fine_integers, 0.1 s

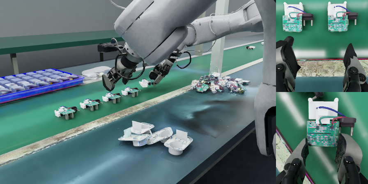R 560 -135 49, 29 47 -83, 85 -53 0, 45. L 526 135 97, 62 0 -79, -1 -100 -1, 75. Camera -154 734 355, 65 -69 -31, -73 -69 0
55988,-13499,4916,-24139,-13403,-7356,4466,52611,13507,9693,-29639,179,-10276,7472

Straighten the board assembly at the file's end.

55882,-13509,4837,-24933,-12465,-7527,2916,51525,15933,10843,-29425,0,-11044,9106
